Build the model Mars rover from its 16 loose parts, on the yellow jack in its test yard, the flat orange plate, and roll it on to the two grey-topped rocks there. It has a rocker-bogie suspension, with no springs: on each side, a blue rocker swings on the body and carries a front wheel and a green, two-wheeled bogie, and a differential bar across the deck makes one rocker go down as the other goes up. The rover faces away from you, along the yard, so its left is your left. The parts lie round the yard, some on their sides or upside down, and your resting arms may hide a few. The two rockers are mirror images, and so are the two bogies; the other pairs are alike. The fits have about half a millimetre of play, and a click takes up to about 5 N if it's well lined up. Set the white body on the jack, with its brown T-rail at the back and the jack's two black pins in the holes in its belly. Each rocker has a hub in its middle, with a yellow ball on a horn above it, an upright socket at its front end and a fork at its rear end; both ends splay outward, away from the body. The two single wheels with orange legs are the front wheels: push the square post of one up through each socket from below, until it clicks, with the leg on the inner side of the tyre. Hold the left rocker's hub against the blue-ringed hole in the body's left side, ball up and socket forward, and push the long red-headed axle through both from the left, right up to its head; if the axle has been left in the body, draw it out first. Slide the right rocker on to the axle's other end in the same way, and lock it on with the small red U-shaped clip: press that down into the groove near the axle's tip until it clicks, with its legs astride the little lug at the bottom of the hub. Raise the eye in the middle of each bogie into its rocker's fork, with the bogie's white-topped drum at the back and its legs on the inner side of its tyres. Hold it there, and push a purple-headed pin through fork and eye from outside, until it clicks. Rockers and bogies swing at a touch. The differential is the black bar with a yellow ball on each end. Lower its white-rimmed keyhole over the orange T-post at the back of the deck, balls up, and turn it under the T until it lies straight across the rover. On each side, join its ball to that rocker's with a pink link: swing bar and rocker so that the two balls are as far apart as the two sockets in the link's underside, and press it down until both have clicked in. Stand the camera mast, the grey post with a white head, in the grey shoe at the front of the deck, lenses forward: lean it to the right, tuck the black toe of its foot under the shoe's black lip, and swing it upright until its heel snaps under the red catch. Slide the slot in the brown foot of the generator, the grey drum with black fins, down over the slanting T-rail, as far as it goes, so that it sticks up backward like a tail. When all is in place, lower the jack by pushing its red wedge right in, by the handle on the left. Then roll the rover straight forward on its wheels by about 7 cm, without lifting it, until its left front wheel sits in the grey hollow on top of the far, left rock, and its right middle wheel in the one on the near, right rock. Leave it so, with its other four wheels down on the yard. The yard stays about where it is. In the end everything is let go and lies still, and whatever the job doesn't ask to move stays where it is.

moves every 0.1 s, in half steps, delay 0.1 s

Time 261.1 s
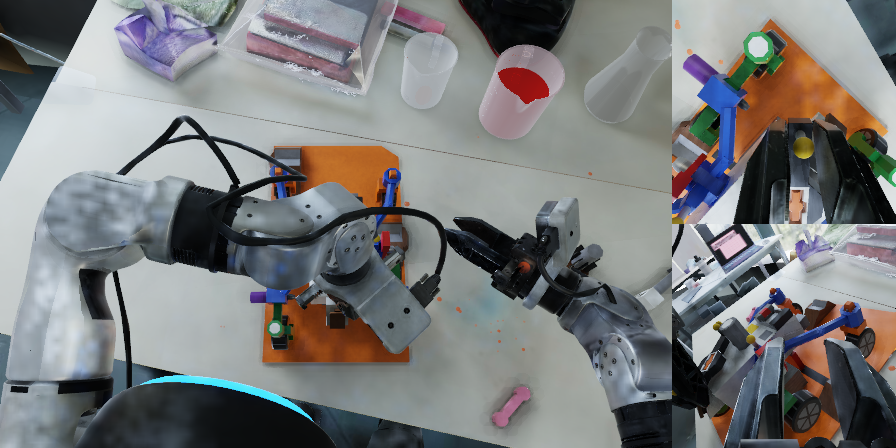C568 R534628301422512562560544567020e569611226 L510641274517597482422501437012e458586283

L502510502
L500508500
L500508498498500502490
L500508498
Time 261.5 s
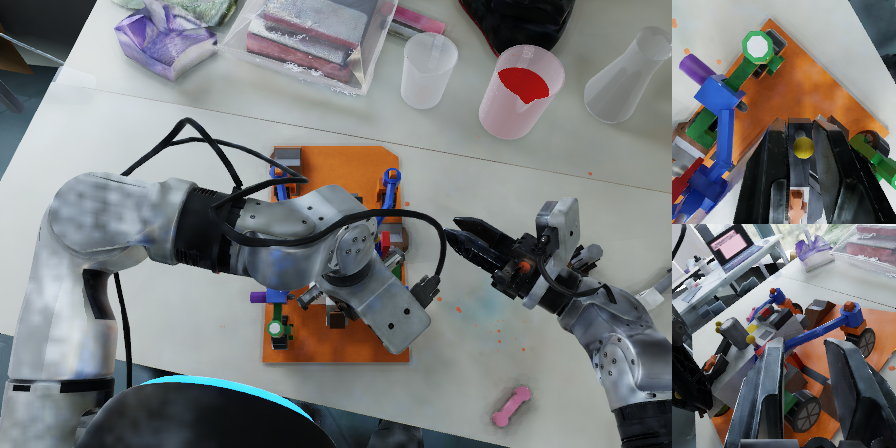C568 R534628301422512562560544567020e569611226 L510642274516597482422501437012e458587283

L500508498
L500506498
L500506498
L500506498
L500506498
L500506498
L500506498
L500506498
L500506498
L502504500500494500490
L505504503500488500490
